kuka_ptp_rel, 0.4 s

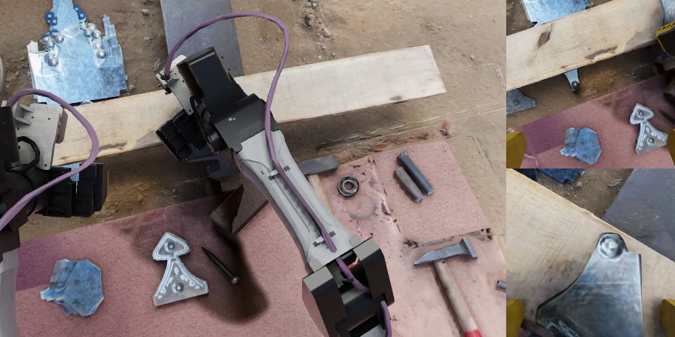R joints 37 131 123 -50 -5 -10, 444 125 141, 37 39 -84, 75 -66 2, 93. L joints 13 76 94 -81 6 10, 276 276 292, 46 0 -89, 2 -100 1, 94. Camera 63 -9 1063, 31 3 -95, 11 -99 0

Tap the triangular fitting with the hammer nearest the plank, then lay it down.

R: PTP_REL {A1 -4.77, A2 -19.12, A3 -25.89, A4 3.72, A5 0.66, A6 3.38}
R: GRIP(94.4)
